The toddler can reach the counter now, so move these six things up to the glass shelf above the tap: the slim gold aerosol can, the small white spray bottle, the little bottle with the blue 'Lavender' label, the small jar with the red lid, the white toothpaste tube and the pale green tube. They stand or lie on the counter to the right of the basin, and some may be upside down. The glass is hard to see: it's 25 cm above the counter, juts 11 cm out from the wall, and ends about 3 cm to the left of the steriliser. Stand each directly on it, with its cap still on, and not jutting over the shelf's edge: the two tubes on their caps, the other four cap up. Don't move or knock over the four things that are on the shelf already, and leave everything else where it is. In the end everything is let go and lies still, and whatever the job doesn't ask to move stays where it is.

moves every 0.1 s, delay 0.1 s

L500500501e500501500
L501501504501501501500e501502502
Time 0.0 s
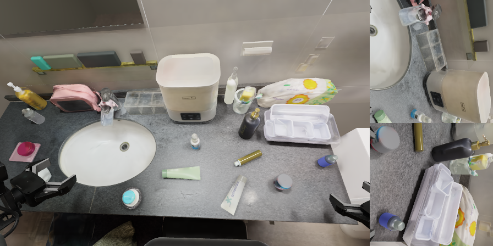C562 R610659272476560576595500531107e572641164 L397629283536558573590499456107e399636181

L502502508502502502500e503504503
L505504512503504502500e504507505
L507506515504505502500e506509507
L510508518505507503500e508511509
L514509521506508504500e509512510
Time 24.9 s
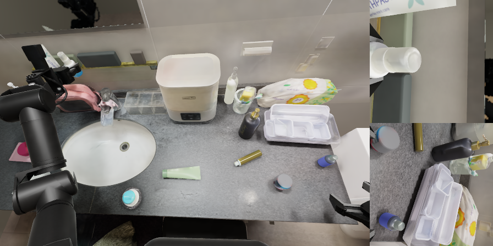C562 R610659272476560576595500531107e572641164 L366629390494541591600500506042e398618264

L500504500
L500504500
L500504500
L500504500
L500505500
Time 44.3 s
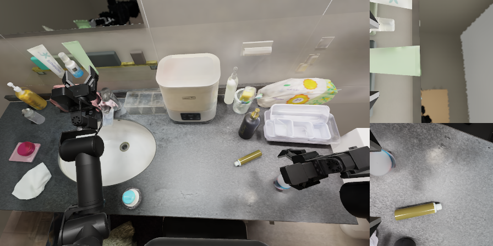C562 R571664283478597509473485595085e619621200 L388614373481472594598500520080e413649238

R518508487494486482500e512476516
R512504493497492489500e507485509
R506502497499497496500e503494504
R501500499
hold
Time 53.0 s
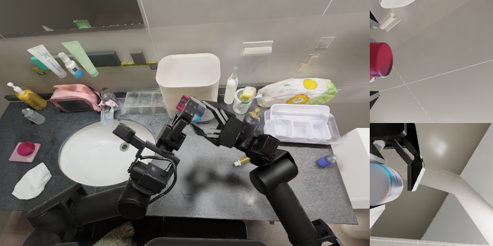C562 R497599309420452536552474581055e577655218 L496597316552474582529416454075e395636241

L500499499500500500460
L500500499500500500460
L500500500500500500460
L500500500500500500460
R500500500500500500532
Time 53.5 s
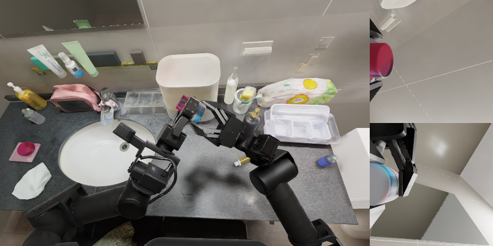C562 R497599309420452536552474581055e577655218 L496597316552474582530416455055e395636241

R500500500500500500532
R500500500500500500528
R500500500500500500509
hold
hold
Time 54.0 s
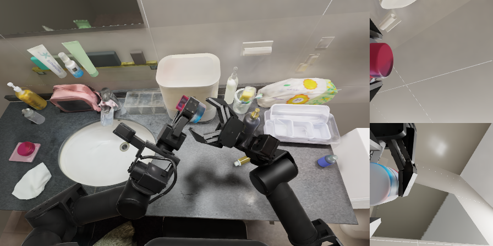C562 R497599309420452536552474581086e577655218 L496597316552474582530416455055e395636241

hold
L499498503502499501490e500500500
L496493511508497505490e502501502
L492487524515494510490e504501505
L485484538520489514490e507502508
L477484550522485519490e509503510
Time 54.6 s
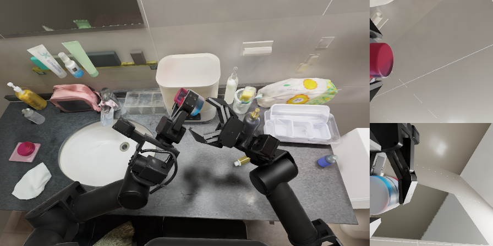C562 R497599309420452536552474581086e577655218 L494594322550466580541428444055e396636242

L467488563521482524490e510503510
L452495574518479526490e511503511
L434504583512476527490e511503511
L415516587504473526490e511503510
L398527583497473523490e510502510
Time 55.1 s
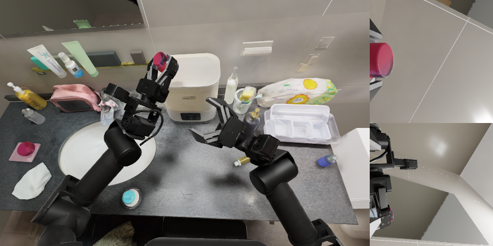C562 R497599309420452536552474581086e577655218 L469595362537463585586480454055e402638247

L388539572490474519490e509502508
L384549556486475514490e509502507
L391553539484479509490e508502506
L408552523484483505490e507502505
L431541511487487502490e505501504
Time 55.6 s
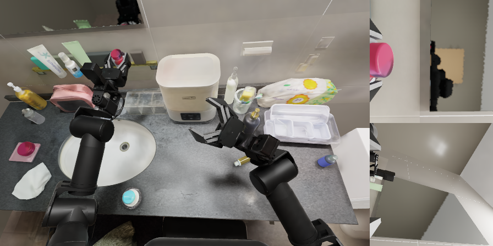C562 R497599309420452536552474581086e577655218 L421618389510490599599499490055e406639250

L460525505493493500490e503500502
L484508502498497499490e501500502
L496500501
L499497500
L500497500
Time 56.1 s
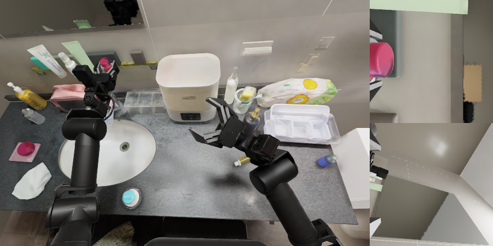C562 R497599309420452536552474581086e577655218 L406628391501500600600500499055e407640251

L500498500
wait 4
L500501500
L500502500
L500503500
L500504500
L500505500
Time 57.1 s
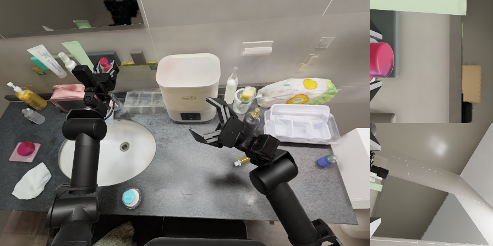C562 R497599309420452536552474581086e577655218 L406627391501499600600499499055e407640251

L500505500
L500505500
L500505500
L501506500
L501506500
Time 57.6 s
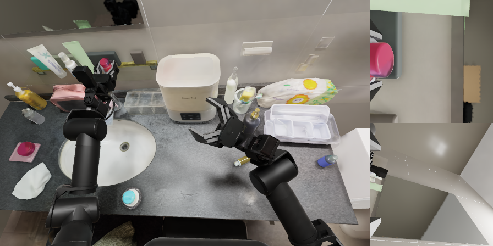C562 R497599309420452536552474581086e577655218 L406628391501499600600499499055e407640251

L501506500
L500505499
L500505499
L500506500
L501507500
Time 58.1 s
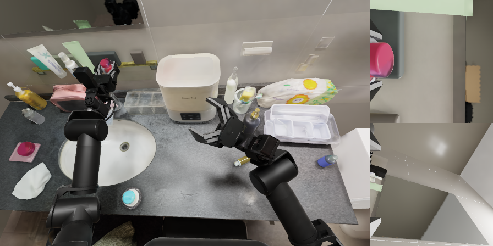C562 R497599309420452536552474581086e577655218 L406629391501498600600499499055e408640251

L500508500
L500509500
L500500500500500500490
hold
hold
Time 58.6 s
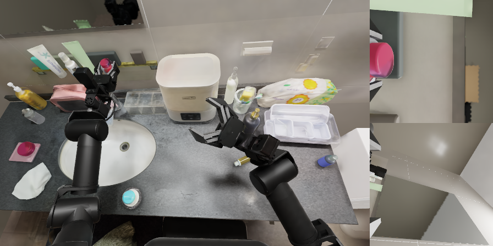C562 R497599309420452536552474581086e577655218 L406629391501497600600499499055e408640251

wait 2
R500500500500500500480 L500502500500500500522
R500500500500500500480 L500501500500500500522
R500500500500500500487 L500501500500500500519
L500501500500500500506
hold
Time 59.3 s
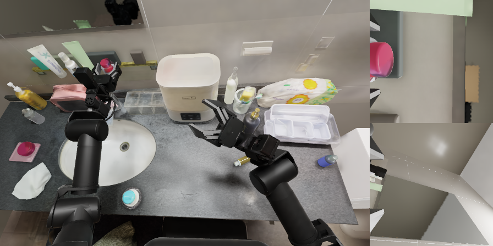C562 R497599309420452536552474581067e577655218 L406629391501497600600499499075e408641250

hold
L500493490
L500486480
L499477471
L500474465
L500476468
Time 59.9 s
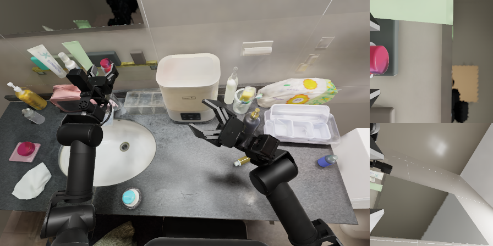C562 R497599309420452536552474581067e577655218 L406623383501498600600499499075e404642244

L501481473
L500490486
L500496495
hold
hold
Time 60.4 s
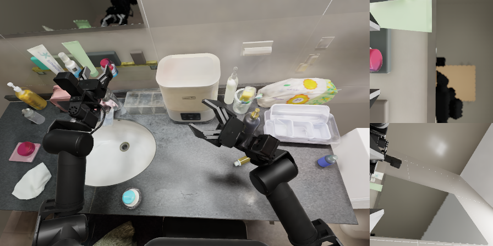C562 R497599309420452536552474581067e577655218 L406616374501497600600499499075e400642237

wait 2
R504505503498501501500e502500497
R517518510493506502500e507499488
R536538518487512503500e515497474
R555558522482518504500e523494463
R573575521478523503500e528488454
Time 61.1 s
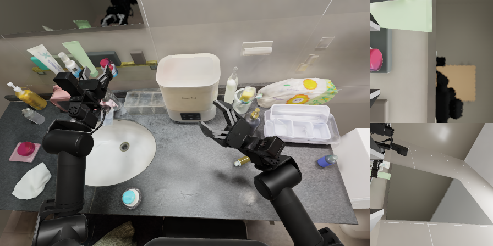C562 R508608315428453551563486576067e581653211 L406616374501497600600499499075e400642237

R588588512475526502500e532482448
R602595500473529501500e535474447
R612597486473531499500e536466448
R618591471474532496500e535460453
R618581458476531494500e534455460
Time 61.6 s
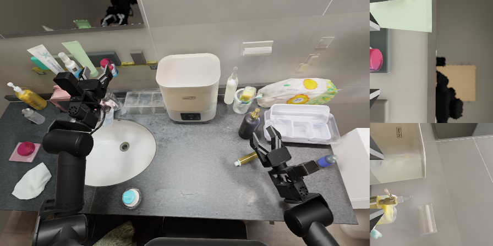C562 R559651316470483594593516532067e596642187 L406616374501497600600499499075e400642237

R613566450479529492500e531454469
R603551447481526491500e528455478
R589536449484522491500e524459485
R572523456488518492500e519466491
R553514466491513494500e513475496
